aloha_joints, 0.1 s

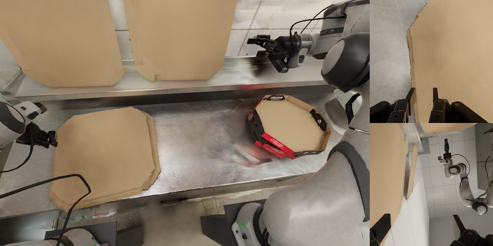R joints -25 48 -11 -79 75 60 55, 609 -378 403, -2 100 0, -99 -2 16, 88. L joints 8 17 11 -148 -22 163 37, 397 469 119, 0 -6 -100, 5 -100 6, 30. Camera 71 -8 833, 46 -12 -88, -13 -99 7
[0.146, 0.304, 0.192, -2.584, -0.389, 2.843, 0.643, 0.34, -0.434, 0.833, -0.184, -1.382, 1.304, 1.040, 0.964, 1.00]

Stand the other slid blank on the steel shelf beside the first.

done
